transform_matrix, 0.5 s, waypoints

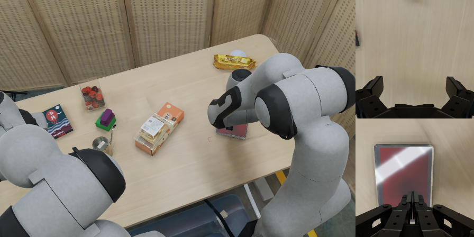R 447 -260 40, 0 0 -100, -85 52 0, 1. L 455 460 200, 0 0 -100, -99 -12 0, 85. Camera -148 153 1219, 50 -16 -85, -31 -95 0
right matrix: -0.525 -0.851 -0.001 0.447 -0.851 0.525 -0.004 -0.260 0.004 -0.001 -1.000 0.040; gripper: 0.001
left matrix: 0.124 -0.992 -0.001 0.455 -0.992 -0.124 0.000 0.460 0.000 0.001 -1.000 0.200; gripper: 0.085

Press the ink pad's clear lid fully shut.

right matrix: -0.514 -0.858 0.001 0.453 -0.858 0.514 -0.001 -0.261 0.001 -0.001 -1.000 0.034; gripper: 0.000
left matrix: 0.129 -0.992 -0.005 0.456 -0.992 -0.129 0.000 0.461 -0.001 0.005 -1.000 0.200
